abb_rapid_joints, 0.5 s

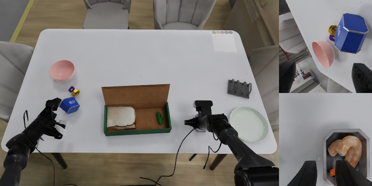R joints 3 86 -43 -1 28 5, 311 -282 55, 35 -1 -94, -2 -100 0, 20. L joints 26 76 -31 85 -31 46, 341 336 158, 84 -15 -52, -41 44 -80, 67. Camera -3 -5 896, 49 -1 -87, -1 -100 1
T_ROB_R: MoveAbsJ [3.5,86.4,-42.7,-1.1,28.4,5.0], vmax, fine, tool0;
T_ROB_R: g_MoveTo 20.0;
T_ROB_L: MoveAbsJ [25.9,75.5,-31.4,85.3,-31.0,45.9], vmax, fine, tool0;
T_ROB_L: g_MoveTo 67.2;

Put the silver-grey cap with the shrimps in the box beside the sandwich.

T_ROB_R: MoveAbsJ [3.8,88.0,-41.2,-1.3,23.8,5.0], vmax, fine, tool0;
T_ROB_R: g_MoveTo 12.4;
T_ROB_L: g_MoveTo 67.7;
